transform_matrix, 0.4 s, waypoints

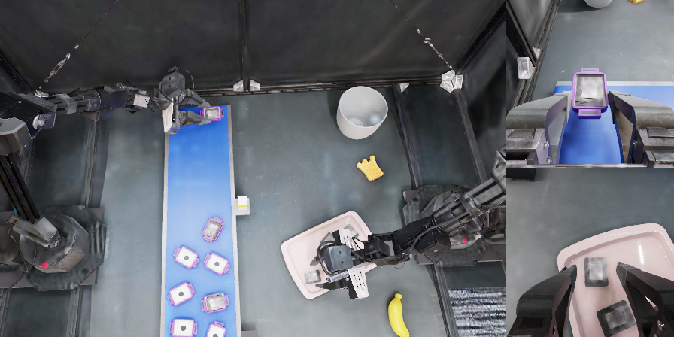R -103 -136 35, -11 72 -68, 99 11 -4, 40. L 318 112 81, 1 -87 -50, -100 -1 -1, 37. Camera -238 21 1019, 39 -2 -92, -6 -100 0
right matrix: -0.049 0.993 -0.111 -0.103 0.681 0.115 0.723 -0.136 0.731 -0.039 -0.682 0.035; gripper: 0.040
left matrix: 0.000 -1.000 0.012 0.318 -0.496 -0.010 -0.868 0.112 0.869 -0.006 -0.496 0.081; gripper: 0.037

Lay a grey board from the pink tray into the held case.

right matrix: -0.063 0.992 -0.110 -0.104 0.686 0.123 0.717 -0.137 0.725 -0.030 -0.689 0.032; gripper: 0.041
left matrix: 0.002 -1.000 0.001 0.326 -0.521 -0.002 -0.854 0.114 0.854 0.001 -0.521 0.045; gripper: 0.026
